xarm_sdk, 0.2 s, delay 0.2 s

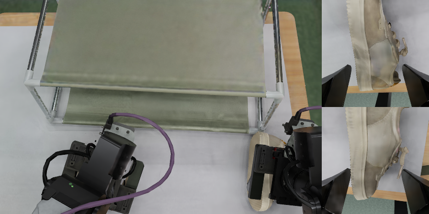R 215 -176 45, 46 16 -87, -5 -98 -20, 87. L 211 175 50, 50 8 -86, -24 -94 -23, 87. Camera 2 28 864, 43 2 -90, 1 -100 -2
right.set_servo_cartesian([214.8, -175.6, 44.8, -167.0, -26.5, -8.9])
right.set_gripper_position(850)
left.set_servo_cartesian([211.4, 174.6, 49.8, -165.3, -26.6, -20.7])
left.set_gripper_position(850)

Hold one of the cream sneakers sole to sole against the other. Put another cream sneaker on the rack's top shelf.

right.set_servo_cartesian([239.3, -171.9, 31.4, -166.3, -29.3, -9.6])
left.set_servo_cartesian([233.4, 171.2, 33.6, -165.5, -29.2, -21.3])
